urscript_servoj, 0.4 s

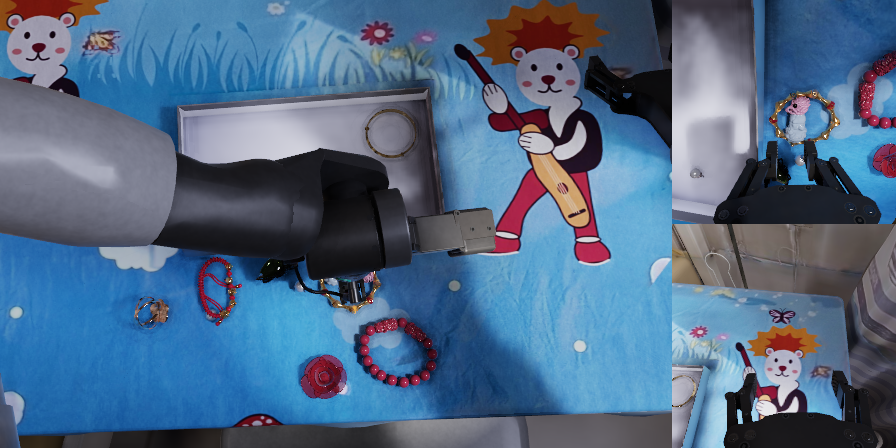R joints -5 20 -1 -124 26 60 -10, 476 -239 213, 82 8 -56, 12 -99 3, 72. L joints -91 14 128 -104 -96 52 20, 323 44 57, 16 2 -99, -98 -12 -16, 24. Camera 115 59 906, 29 -1 -96, -3 -100 0
servoj([-0.0924, 0.3414, -0.0158, -2.1706, 0.4501, 1.0551, -0.1696]) # right
rq_move(0) # right
servoj([-1.5962, 0.2530, 2.2255, -1.8148, -1.6702, 0.9071, 0.3486]) # left
rq_move(169) # left

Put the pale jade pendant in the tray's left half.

servoj([-1.6137, 0.2323, 2.2489, -1.8167, -1.6906, 0.8848, 0.3492]) # left
rq_move(168) # left
